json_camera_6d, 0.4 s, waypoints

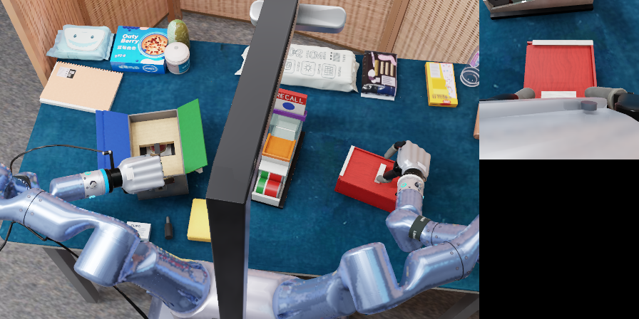R 370 19 1520, -58 14 80, 41 -80 43, 55, tips -23 69 136, -29 141 136, -29 83 76, -47 87 73, -63 88 64. L -222 53 1480, 2 32 95, 99 -14 3, 76, tips 33 63 138, 38 156 134, 36 85 76, 53 87 71, 71 91 66. Camera 1463, 0 -48 -87
{"right": {"position": [0.370, 0.019, 1.520], "rotation": [-0.702, -0.581, -0.411, 0.411, -0.802, 0.433], "gripper": 0.055, "thumb": [-0.023, 0.069, 0.136], "index": [-0.029, 0.141, 0.136], "middle": [-0.029, 0.083, 0.076], "ring": [-0.047, 0.087, 0.073], "little": [-0.063, 0.088, 0.064]}, "left": {"position": [-0.222, 0.053, 1.480], "rotation": [-0.137, -0.938, 0.319, 0.990, -0.135, 0.028], "gripper": 0.076, "thumb": [0.033, 0.063, 0.138], "index": [0.038, 0.156, 0.134], "middle": [0.036, 0.085, 0.076], "ring": [0.053, 0.087, 0.071], "little": [0.071, 0.091, 0.066]}}

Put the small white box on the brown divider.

{"right": {"position": [0.370, 0.020, 1.520], "rotation": [-0.701, -0.583, -0.411, 0.412, -0.802, 0.433], "gripper": 0.061, "thumb": [-0.023, 0.070, 0.136], "index": [-0.029, 0.141, 0.136], "middle": [-0.029, 0.083, 0.076], "ring": [-0.047, 0.087, 0.073], "little": [-0.063, 0.088, 0.064]}, "left": {"position": [-0.264, 0.169, 1.524], "rotation": [-0.166, -0.962, 0.217, 0.985, -0.152, 0.081], "gripper": 0.083, "thumb": [0.033, 0.063, 0.138], "index": [0.038, 0.156, 0.134], "middle": [0.036, 0.085, 0.076], "ring": [0.053, 0.087, 0.071], "little": [0.071, 0.091, 0.066]}}
